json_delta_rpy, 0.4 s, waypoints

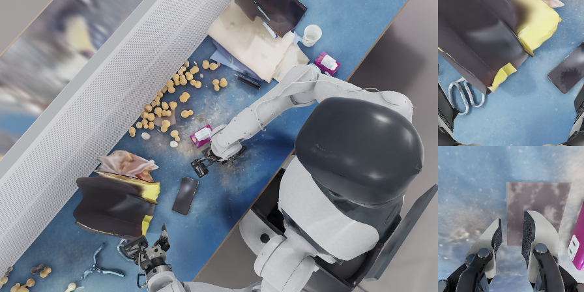R 345 83 17, 4 15 -99, 95 -31 0, 21. L 352 456 217, 75 -30 -58, -38 -92 -2, 121. Camera 231 215 1411, 9 -12 -99, -79 -62 0

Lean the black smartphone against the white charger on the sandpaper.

{"right": {"position": {"x": -1.7, "y": -10.2, "z": 34.1}, "rotation": {"roll": 0.9, "pitch": -0.4, "yaw": -2.3}, "grip": 0.18}, "left": {"position": {"x": -5.2, "y": -34.2, "z": -13.2}, "rotation": {"roll": 1.3, "pitch": 4.9, "yaw": -7.0}, "grip": 0.95}}
